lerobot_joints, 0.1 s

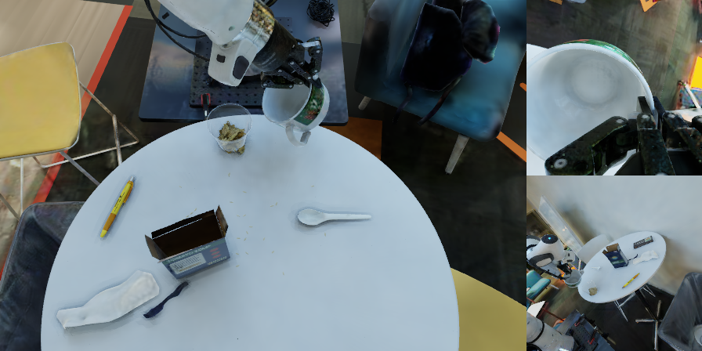R joints 13 -32 -14 -151 35 111 -21, 345 135 175, -10 64 -76, -5 76 65, 6. Camera 814 39 725, -45 0 -89, 0 100 0
{"j1.pos": 12.5, "j2.pos": -31.8, "j3.pos": -14.3, "j4.pos": -150.6, "j5.pos": 35.5, "j6.pos": 110.6, "j7.pos": -21.3, "grip.pos": 7}

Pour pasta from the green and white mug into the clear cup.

{"j1.pos": 10.8, "j2.pos": -31.9, "j3.pos": 4.9, "j4.pos": -153.6, "j5.pos": 23.2, "j6.pos": 124.9, "j7.pos": 0.1, "grip.pos": 0}
